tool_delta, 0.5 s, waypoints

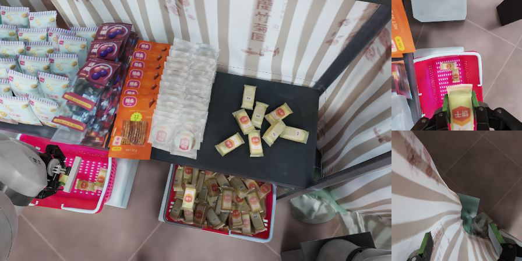R 557 507 279, -7 89 45, 98 -1 19, 88. L -366 794 143, 12 99 1, -13 2 -99, 35. Camera 1320, 0 94 33, 100 0 0

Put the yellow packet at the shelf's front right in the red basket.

R500500500500500500501 L415472689510540504465
